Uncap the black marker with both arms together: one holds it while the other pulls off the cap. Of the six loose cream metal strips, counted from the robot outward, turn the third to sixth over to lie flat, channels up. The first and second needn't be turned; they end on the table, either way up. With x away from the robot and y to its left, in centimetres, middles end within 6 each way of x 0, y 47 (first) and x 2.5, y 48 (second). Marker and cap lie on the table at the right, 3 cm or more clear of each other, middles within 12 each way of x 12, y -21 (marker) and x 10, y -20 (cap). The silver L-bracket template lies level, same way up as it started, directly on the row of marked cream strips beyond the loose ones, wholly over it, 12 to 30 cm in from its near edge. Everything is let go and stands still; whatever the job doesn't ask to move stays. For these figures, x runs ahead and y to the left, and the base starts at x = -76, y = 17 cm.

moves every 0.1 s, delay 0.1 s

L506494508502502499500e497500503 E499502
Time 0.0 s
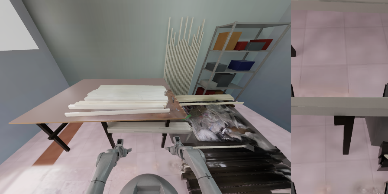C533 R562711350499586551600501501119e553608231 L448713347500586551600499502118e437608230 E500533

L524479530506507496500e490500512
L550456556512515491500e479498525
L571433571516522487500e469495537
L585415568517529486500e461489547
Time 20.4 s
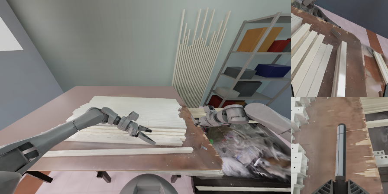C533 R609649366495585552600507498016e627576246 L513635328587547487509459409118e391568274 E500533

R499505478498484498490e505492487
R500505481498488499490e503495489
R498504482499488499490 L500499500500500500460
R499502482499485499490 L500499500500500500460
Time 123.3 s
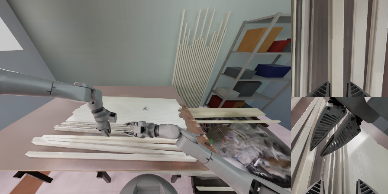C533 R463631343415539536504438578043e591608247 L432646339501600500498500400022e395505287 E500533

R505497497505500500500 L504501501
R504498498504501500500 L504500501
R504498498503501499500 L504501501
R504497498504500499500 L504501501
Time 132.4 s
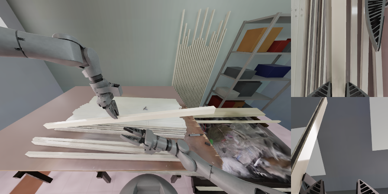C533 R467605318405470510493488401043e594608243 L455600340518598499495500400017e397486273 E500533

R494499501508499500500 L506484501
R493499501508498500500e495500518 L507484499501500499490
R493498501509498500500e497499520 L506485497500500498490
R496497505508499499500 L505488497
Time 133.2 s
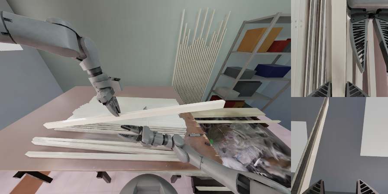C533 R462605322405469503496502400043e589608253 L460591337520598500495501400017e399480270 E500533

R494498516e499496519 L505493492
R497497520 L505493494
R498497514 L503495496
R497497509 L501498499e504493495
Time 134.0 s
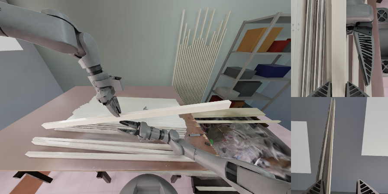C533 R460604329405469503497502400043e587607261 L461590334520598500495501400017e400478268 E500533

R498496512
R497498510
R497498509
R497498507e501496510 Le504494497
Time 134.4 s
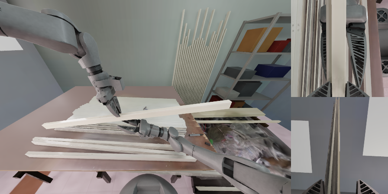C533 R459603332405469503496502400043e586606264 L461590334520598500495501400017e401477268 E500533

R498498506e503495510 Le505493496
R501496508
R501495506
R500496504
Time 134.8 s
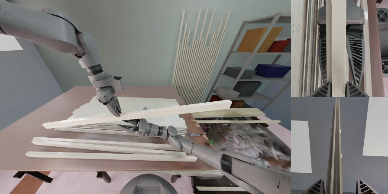C533 R459602333405469503496502400043e587605266 L462589335520598500495501400017e402476268 E500533

R500496503
R500496503
R500496504
R500497504e506495507
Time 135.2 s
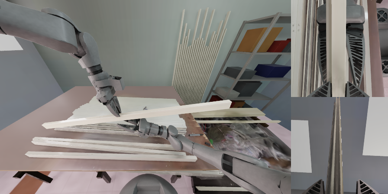C533 R458601333405469503496502400043e588605267 L461589335520598500495501400017e402476267 E500533

R500496504e506495507 Le504495497
R501494505 Le504494497
R500494504
R500495504
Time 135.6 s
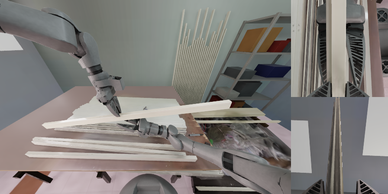C533 R458600333405469503496502400043e589604268 L462589335520598500495501400017e403475267 E500533

R500496504
R500497504
R500496504
R500496504
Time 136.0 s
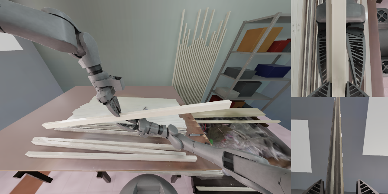C533 R458599333405469503496502400043e590603268 L461589335520598500495501400017e403475267 E500533

R500497504
R501498504e503496505
R501499504e503496505
R501497505
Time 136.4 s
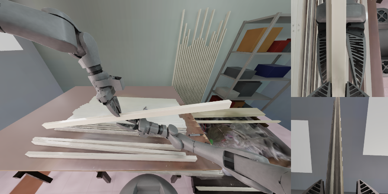C533 R458599334405469503496502400043e590603269 L461589335520598500495501400017e403475267 E500533

R500500503
R500500502
hold
hold
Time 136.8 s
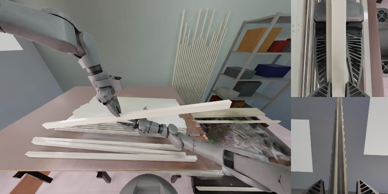C533 R458599334405469503496502400043e590603269 L461589335520598500495501400017e403475267 E500533

hold
hold
R500500500500500500460
R500500500500500500460
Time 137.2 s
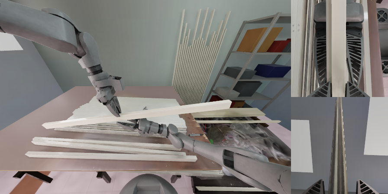C533 R458599334405469503496502400022e590602269 L462589335520598500495501400017e403475267 E500533

R500500500500500500478
R500500500500500500481
R500500500500500500481
R500500500500500500481
L500500499500500500525
L500500499500500500525
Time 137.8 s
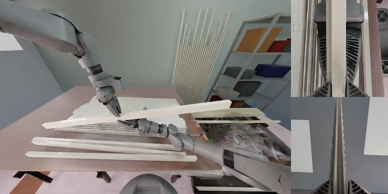C533 R458599334405469503496502400020e590602269 L462589335520598500495501400020e403475267 E500533

L499500499500500500522
hold
hold
hold
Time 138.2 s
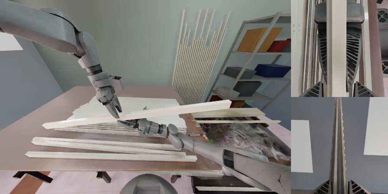C533 R458599334405469503496502400020e591603268 L461589334521598500495501400040e403475267 E500533

hold
R500504499492502500490
R500509498484503501490
R498514493480503502490
R497515493480503502490
R496513493480503502490
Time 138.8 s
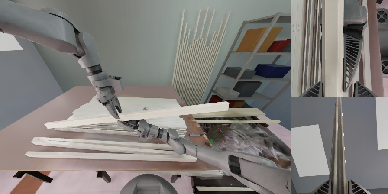C533 R458602335406469516491477403020e594603263 L461589334521598500495501400040e403475267 E500533

R496513494480503502490
R495512494481503503490
R494512494481503503490
R493511494480503503490
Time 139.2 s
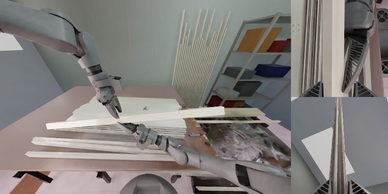C533 R456607335409472530487451414020e596604257 L461589334520598500495501400040e403475267 E500533

R493511494480503503490 Le504495498
R492510494481502503490 L497503501e504496499
R491509495481502504490 L495505504501500501500
R491509496481502504490 L492508504
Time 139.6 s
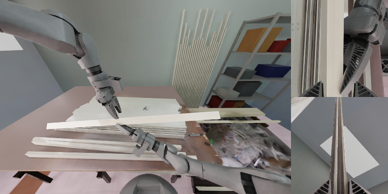C533 R454612335412479542485428432020e597605252 L460591334520598500495501400040e404474267 E500533

R490508495481502504490 L491508504500500502500
R489507495481502504490 L492509503
R489506496481501505490 L491509503500500502500
R489505497481501505490 L491509503500500502483
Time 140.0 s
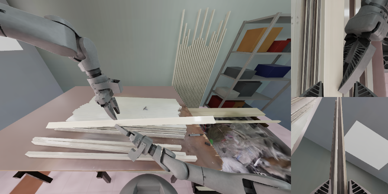C533 R451617336414488550487411456020e595606249 L457594335517598500495501400040e404475268 E500533

R489504498481501505490 L490509504501500502483
R489504498481501505490 L490509504501500501491
R489504499481501504490e489506491 L491509503500500501500
R488503500482501504490e489506492 L492509503
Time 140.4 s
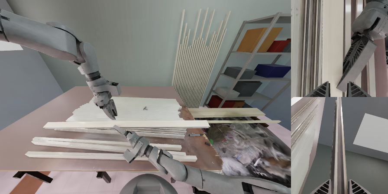C533 R448620337416498555491402483020e593608247 L453597336515599500495501400022e403476269 E500533

R487504497481501505490 L491509504500500502500
R488503499481501505490 L491509504
R489502501482501505490 L490509504500500502500
R489502502482500505490 L491509504
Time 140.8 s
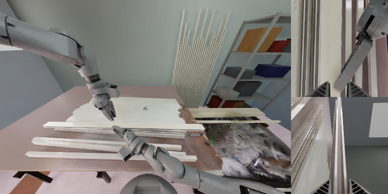C533 R444624338417510555496401512020e588609246 L449601337513599500495500400022e403477270 E500533

R489502502482500504490 L491509504501500502500e495507504
R489501502482500504490 L491509504e495508504
R489500504482500504490 L491510501500499502500
R490501505482500504490 L490510501
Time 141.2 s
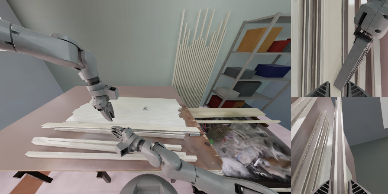C533 R440629339417522551500408540020e583611247 L446604339511599500494501400022e402479272 E500533

R490501505482501504490 L489510503500500502500
R491502506482501503490 L489509504500500502500
R491504506482500503490 L490509504
R492503507482500503490 L490509504500500502500e495509505
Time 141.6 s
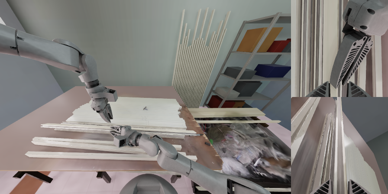C533 R437632341416532544504423564020e577612250 L442608339508600500494501400022e402480273 E500533

R492504507482500502490 L491509503e495509505
R492504507482501502490 L491510501499499502500
R492505507482501502490 L490510502
R492505506481500502490 L489509504501500502500e497507503
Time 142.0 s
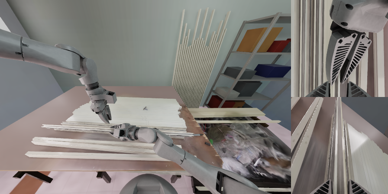C533 R435636342416542534506444583020e569612256 L439611340506600500494500400022e400482275 E500533

R493505507481500502490 L489509503501500502500
R494505507482500502490 L491510501
R494506506482501502490 L490510502499500502500
R495506506481501502490 L490509503
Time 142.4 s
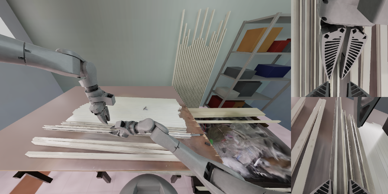C533 R433640344415548521507470595020e562610262 L435614341504600500494500400022e399485276 E500533

R496507505481500502490 L490509503500500502500e497508504
R497507506482500502490 L490510503e496509504
R497507505481500501490 L491510501500499502500
R497509504489500501490 L491510499
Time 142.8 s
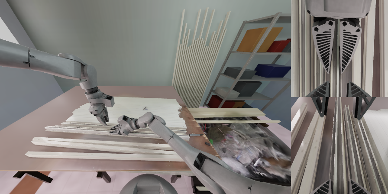C533 R432645345414551507507499600020e555608268 L432618343502600500494500400022e399487277 E500533

R497509503 L491511497
R498511501 L492511496
R498510500 L494509497e490512497
R498511499 L494510496e489513497
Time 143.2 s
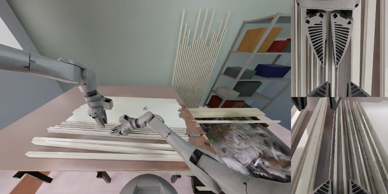C533 R432650346414551506508501600020e553607270 L428622342500600501494501400022e397489277 E500533

R497511498 L494513493
R497512498 L492513493
R497507498e503500500 L495508497
R498504498e503500501 L496508497e492511497
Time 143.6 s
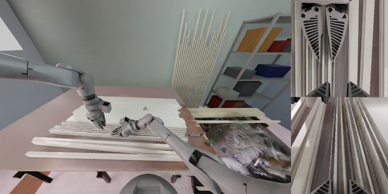C533 R432655345414551506507502600020e553607270 L426626340500600500494500400022e393494276 E500533

R500503502 L494510497e490514496
R500504502 L494513493
R499502501 L495509495
L495509496
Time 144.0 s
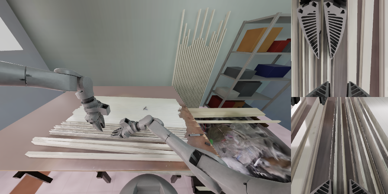C533 R432656346414551506508501600020e553607270 L423630338500600500495500400022e391497275 E500533

L494511496
R498500500 L494512495
L496508497e493510496
R499499500501500500514 L497507496e493511495
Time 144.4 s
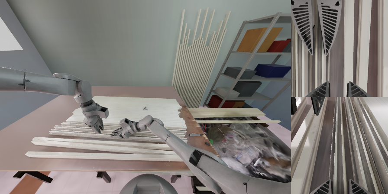C533 R432657346414550506508501600020e553607270 L421633337500600501494501400022e389500274 E500533

R499499500501500500508 L498510491
R502494500500500500507 L497510491
R506491500 L498507496
R508488500 L497506497
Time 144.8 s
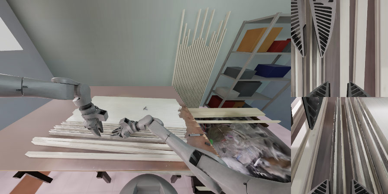C533 R432654346414550506507500600027e554607270 L421637334501600500494500400022e388502272 E500533

R508488500 L497506497
R506494499 L498503499
R508497497502500500505 L498503499
R512496495505500499505 L497504498
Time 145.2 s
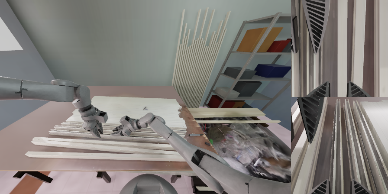C533 R435649345413550507507498600029e557608269 L420638333501600500494500400022e387504272 E500533

R515496495506500499500 L497504497e496507497
R515497496506501499500 L498504498e496507496
R515497497507501499500 L499504497
R515496496507500499500 L499504497
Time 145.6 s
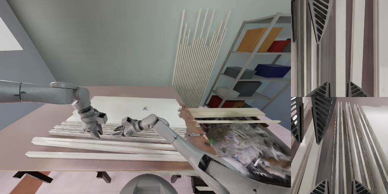C533 R439647343414549511507490599031e562609265 L420640332501600501494501400022e386505271 E500533

R512499498504500499500 L498503497
R512499498504501499505 L499503498
R513496498506501498505 L500502500
R514495496507500498500 L500503501
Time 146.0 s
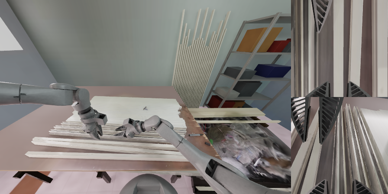C533 R443644342414549514507483598034e567611261 L420641331501600500494500400022e386506271 E500533

R515496496507500499500 L500503501
R515497496507501499500 L501503500
R515497497507501499500 L501502500
R514496496507500499505 L501503499
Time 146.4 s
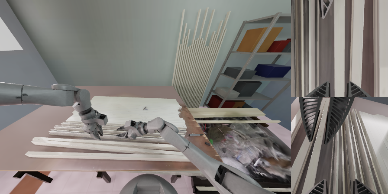C533 R448641340414547520506472596035e574611256 L420642332500600501494501400022e386506272 E500533

R515496496507500499505 L502503499
R515495496507501499500 L502503499
R514496495508501498500 L502503499
R514495495508500498500e520497489 L503504499
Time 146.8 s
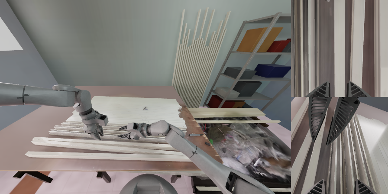C533 R453638338415546525506462592038e580611252 L421643332500600501494501400022e386507272 E500533

R511497496505500499500e517497493 L502503499
R511498495506500499506 L502503498e499505500
R511496492507500499506 L502503498e499505500
R513495492508500499500 L501505497
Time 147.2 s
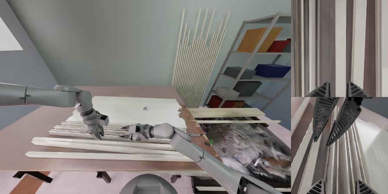C533 R457636336415544529506453588043e586610248 L422644331501600500494500400022e386507273 E500533

R513495494508500499500 L500504499
R512496495508500499500 L501503500
R508499497505500499500
R507499497504500499500 L501502499
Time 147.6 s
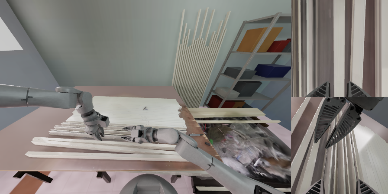C533 R460634334415542532505446584043e591609244 L422645331500600501494501400022e386508274 E500533

R508496498506501499500 L502503499
R509496497507501499500 L502503499
R508498496506500499500 L502502499
R507498496505500499500 L502502499
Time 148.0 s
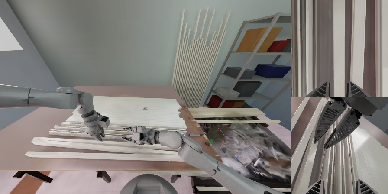C533 R462632333415539536505439579043e594607241 L422646331500600501494501400022e386508274 E500533

R507498497505500499500 L501502499
R507498498505500499500 L501502499
R506499499504500499500 L502501499
R504499498503500499500 L501502499
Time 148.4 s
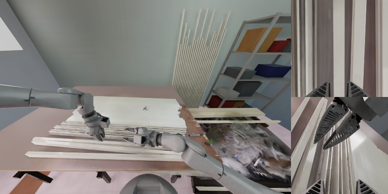C533 R464631332415537538505435576043e597606238 L422647331500600501494501400022e387508275 E500533

R504498499504501499500 L501502499
R504498499504501499500 L501501499
R504499497503500499500 L502501500
R503499497503500500500 L502501500
